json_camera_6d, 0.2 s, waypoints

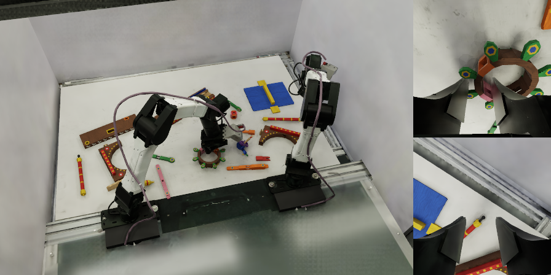R 446 -160 1449, 45 12 88, 71 54 -44, 49. L 13 40 1400, 26 62 74, -5 78 -63, 37. Camera 1148, 0 -62 -78
{"right": {"position": [0.446, -0.160, 1.449], "rotation": [0.533, -0.830, -0.162, 0.714, 0.544, -0.440], "gripper": 0.049}, "left": {"position": [0.013, 0.040, 1.400], "rotation": [0.965, -0.123, -0.230, -0.051, 0.776, -0.629], "gripper": 0.037}}

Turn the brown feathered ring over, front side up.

{"right": {"position": [0.446, -0.160, 1.449], "rotation": [0.533, -0.831, -0.161, 0.714, 0.544, -0.441], "gripper": 0.050}, "left": {"position": [0.014, 0.040, 1.401], "rotation": [0.965, -0.123, -0.231, -0.051, 0.776, -0.629], "gripper": 0.032}}
